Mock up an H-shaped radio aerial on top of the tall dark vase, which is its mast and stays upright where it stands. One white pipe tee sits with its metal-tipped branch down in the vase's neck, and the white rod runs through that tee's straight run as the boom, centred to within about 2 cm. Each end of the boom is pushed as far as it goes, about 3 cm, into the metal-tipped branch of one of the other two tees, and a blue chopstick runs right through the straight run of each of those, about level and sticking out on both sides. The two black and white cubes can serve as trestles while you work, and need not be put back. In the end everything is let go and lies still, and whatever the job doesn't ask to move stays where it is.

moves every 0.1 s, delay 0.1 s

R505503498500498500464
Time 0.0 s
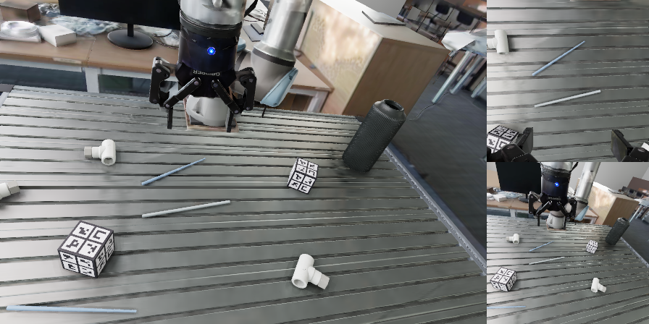C540 R497570348505600506599494514086

R510506496500496500464
R525515490499490500464
R538524485499484501490
R555534479498477501477
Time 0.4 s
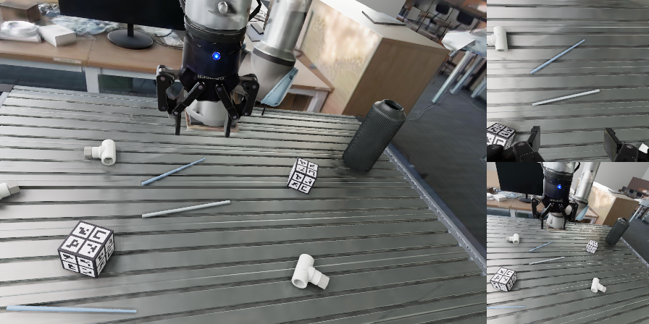C540 R499571347504600506598495517066

R568543474498472501491
R577548471498468501500
R583552469498466501500
R586554468497465501500
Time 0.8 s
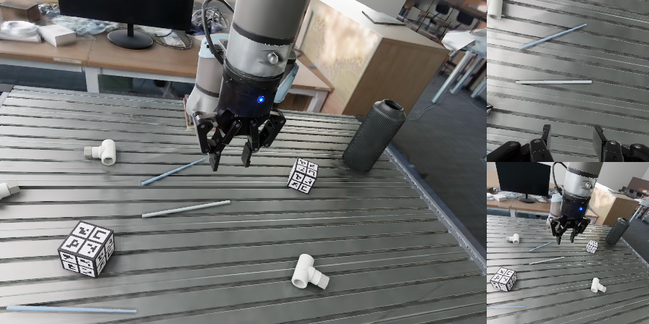C540 R514580341502600505592496538050

R588555467497464501500
R589555467497464500500
R589554466497464500500
R583551469497466500500
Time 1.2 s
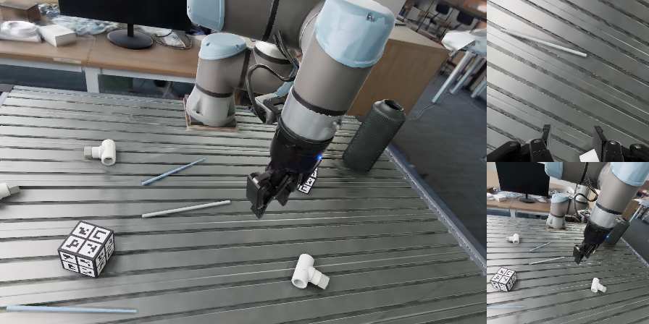C540 R534594332500600504577497564050

R578547471497468500500
R566540475498473500500
R556534479498477500500
R543526484498482500500
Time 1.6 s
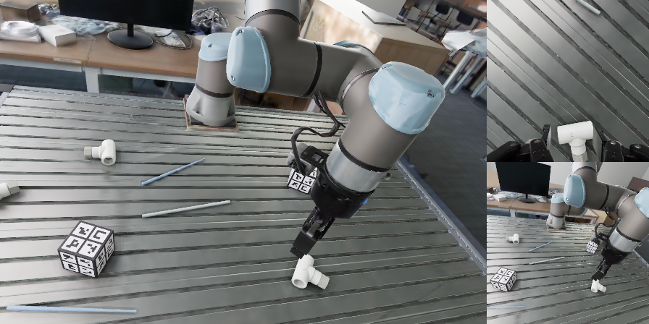C540 R553605325500600502558499582050

R534520487499486500500
R524515491499490500500
R518511493499493500500
R512507495499495500500
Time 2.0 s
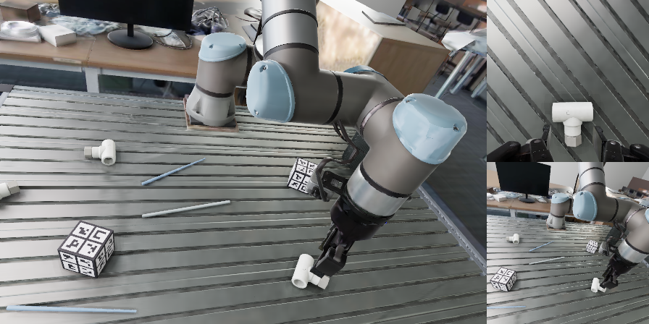C540 R561611321500600501547500588050

R509505496500497500500
R506503497
R504502497
R503501498
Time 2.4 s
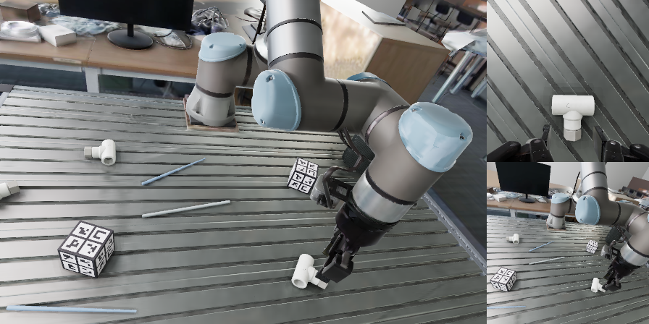C540 R564612320500600500544500590050

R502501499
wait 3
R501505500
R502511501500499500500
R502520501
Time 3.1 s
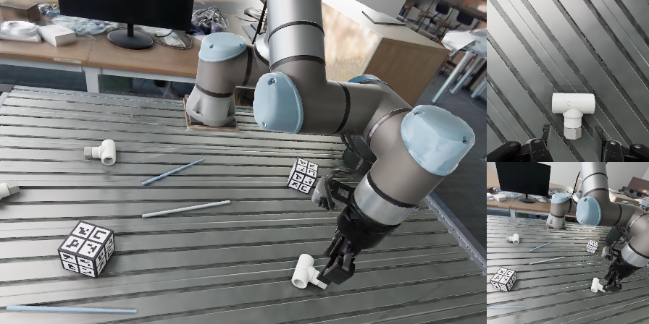C540 R564613320500600501544500590050

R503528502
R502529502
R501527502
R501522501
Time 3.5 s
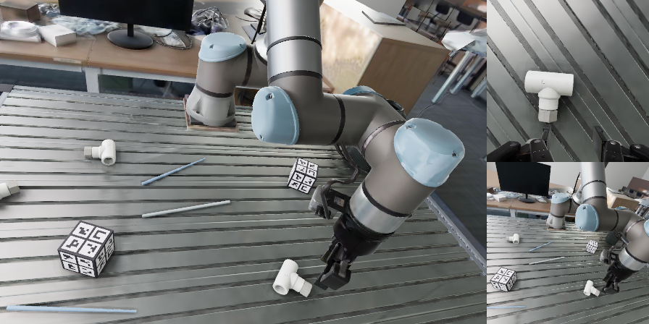C540 R565618320500600500543500590050

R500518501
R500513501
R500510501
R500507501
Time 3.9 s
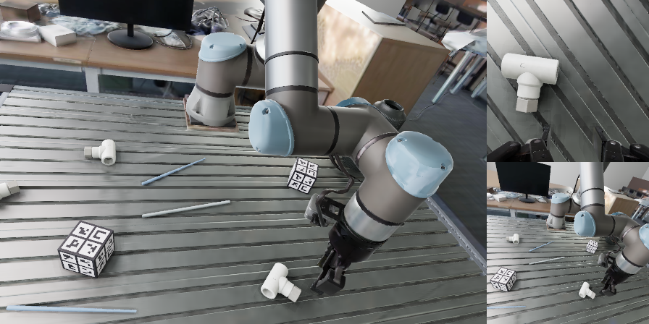C540 R565622320500600500543500590050

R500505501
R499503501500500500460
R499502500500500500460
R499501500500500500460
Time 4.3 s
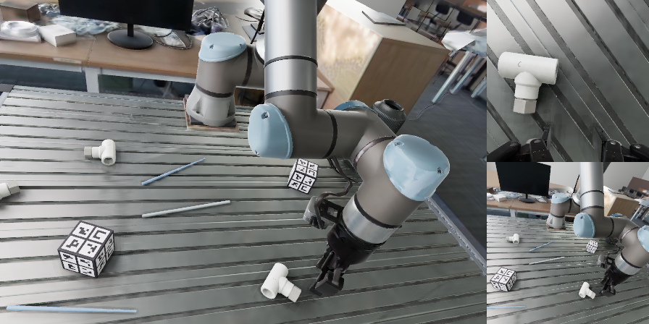C540 R565624320500600500543500590050

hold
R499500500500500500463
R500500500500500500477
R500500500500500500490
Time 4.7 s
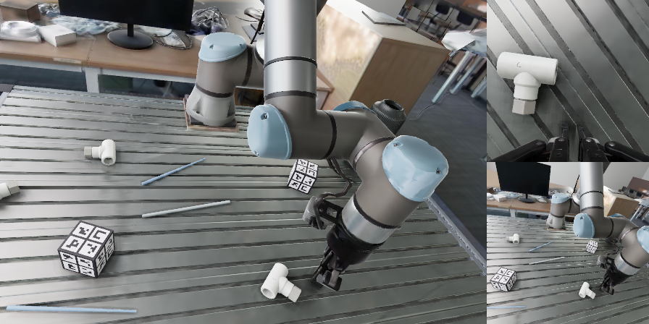C540 R565624320500600500543500590010

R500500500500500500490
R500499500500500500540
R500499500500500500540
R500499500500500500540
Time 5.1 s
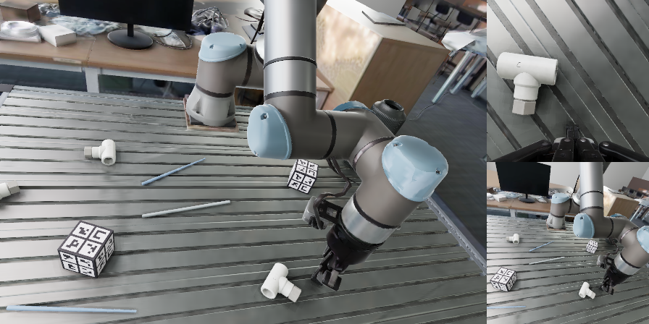C540 R565624320500600500543500590000

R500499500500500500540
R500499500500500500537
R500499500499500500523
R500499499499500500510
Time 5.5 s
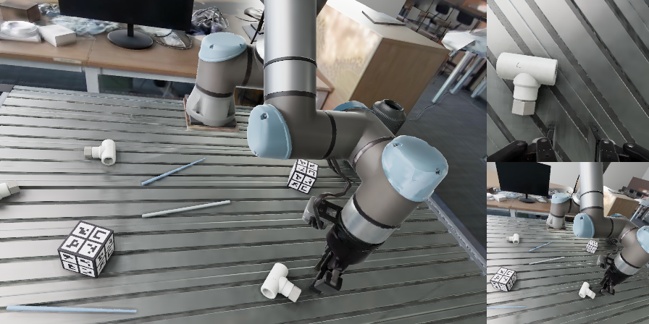C540 R565624320500600501543500590040

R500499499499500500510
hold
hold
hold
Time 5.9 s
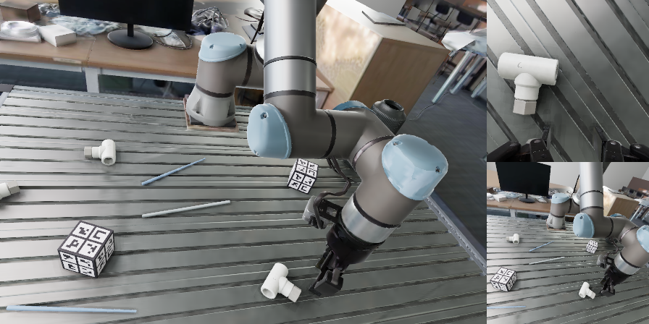C540 R565624320500600500543500590050

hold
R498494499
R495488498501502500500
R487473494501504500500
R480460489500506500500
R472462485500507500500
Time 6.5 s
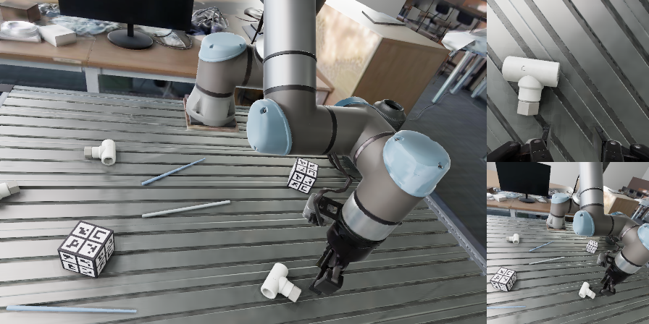C540 R564621320500600500544500590050

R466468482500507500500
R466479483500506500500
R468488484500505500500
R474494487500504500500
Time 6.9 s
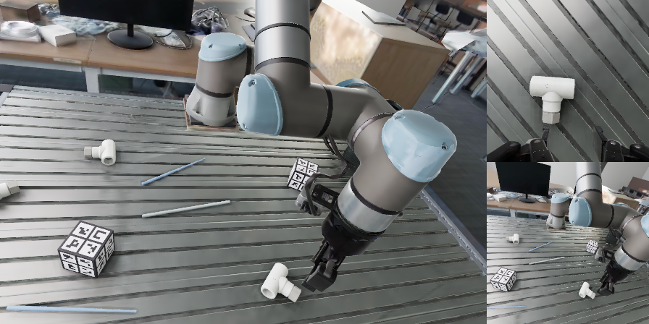C540 R557614316500600500549500587050

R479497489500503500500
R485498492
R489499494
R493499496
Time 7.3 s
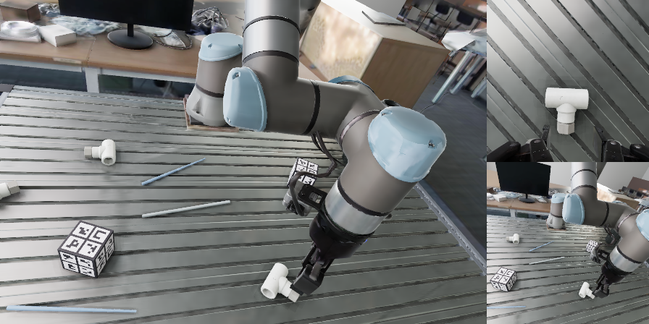C540 R551612314499600500551500586050

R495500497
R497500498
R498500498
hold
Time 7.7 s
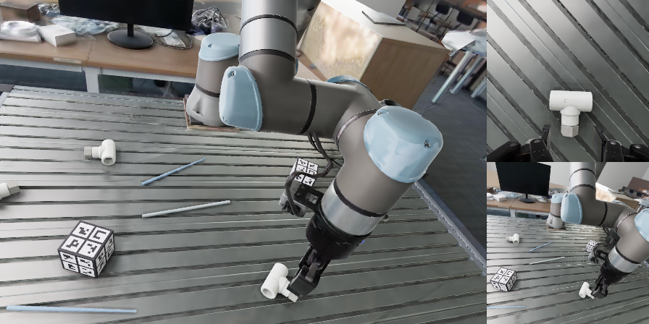C540 R550612313499600500552500586050

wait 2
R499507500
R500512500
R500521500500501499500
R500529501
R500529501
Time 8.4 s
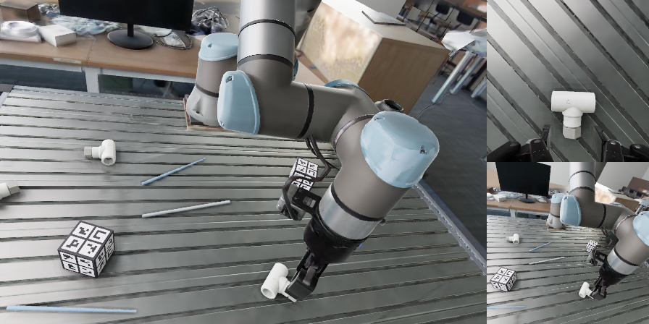C540 R549614312499600500552500586050

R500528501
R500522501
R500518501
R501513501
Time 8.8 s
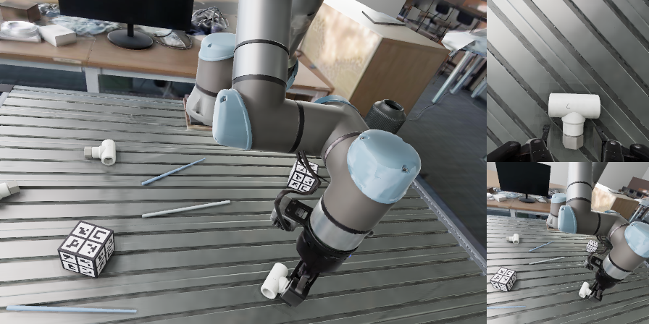C540 R549621312500600500552500585050

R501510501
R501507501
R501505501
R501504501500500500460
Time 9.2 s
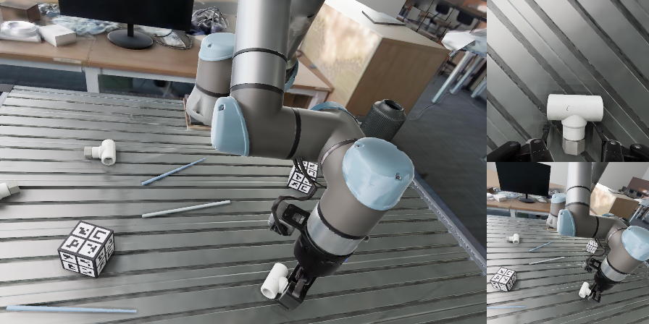C540 R549623312500600500552500585050

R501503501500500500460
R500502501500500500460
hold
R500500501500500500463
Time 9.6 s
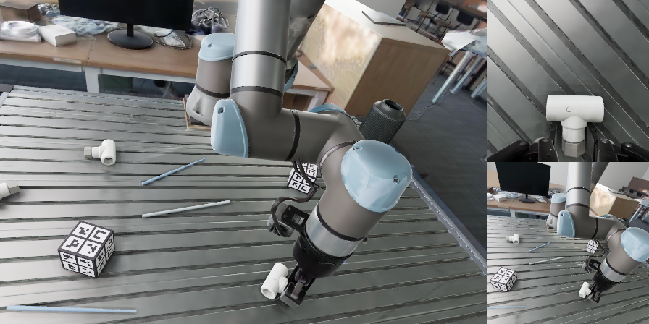C540 R549624313500600500552500585032

R500500501500500500473
R500500501500500500473
R500499501501500500473
R500493501
R500487501
R502476512500505500490
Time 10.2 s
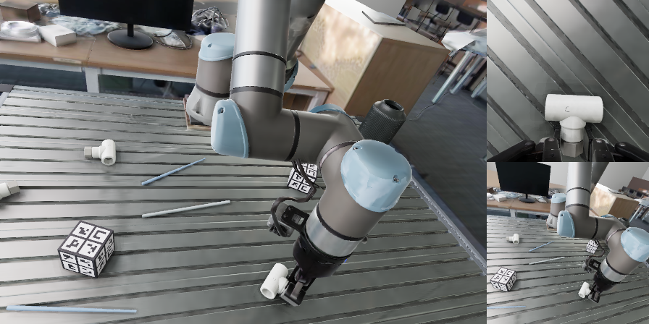C540 R549624313500600500552500585027

R504465520499509500490
R509464543499519500490
R513466565500528500490
R517469582500535500490
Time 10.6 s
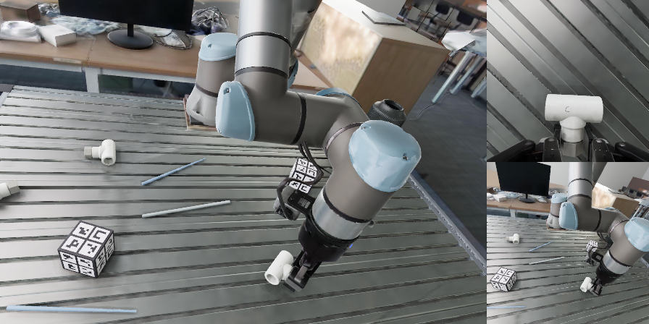C540 R551618318500600500559500581027

R519472594500540500490
R520474600500542501490
R520475603500543501490
R520475604500544501490
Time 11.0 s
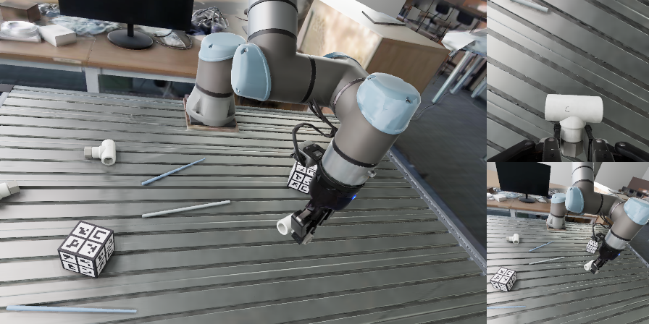C540 R555612336500600500578500562027

R519475604500544500490
R518477598500542500490
R517479592500539500490
R514489577500533500490
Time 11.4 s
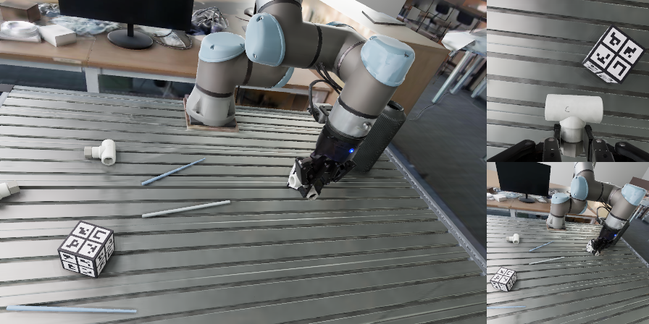C540 R562605364500600500597500526027

R512497564500527500490
R508507543500518500490
R505513527500511500490
R502515514499506500490
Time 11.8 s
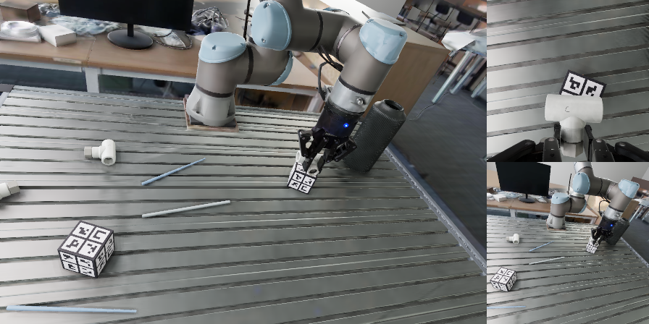C540 R565604380500600501600500502027

R501514507499503500490
R500511503
R500508501
R500505500
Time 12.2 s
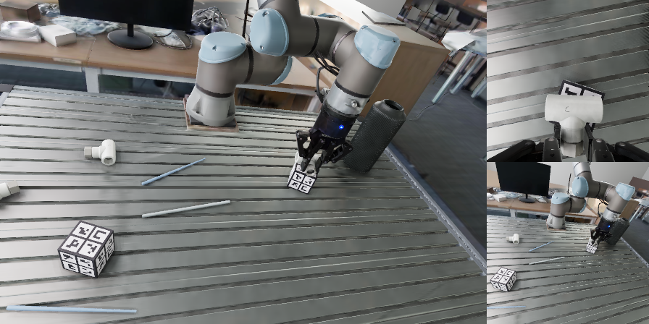C540 R566608382500600500600500498027

R500504500
R500502500
hold
hold
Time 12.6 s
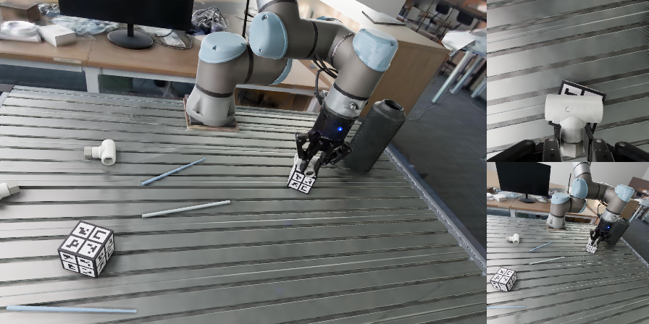C540 R566609383500600500600500498027

hold
R500499499500500500523
R500499499500500500523
R500499499500500500523
